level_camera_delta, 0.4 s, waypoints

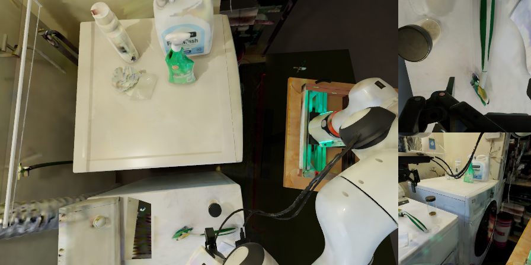R 31 699 -278, -9 99 4, 4 5 -100, 88. Camera 836, 0 99 17, 100 0 0

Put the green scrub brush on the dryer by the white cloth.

R506499498498498498499
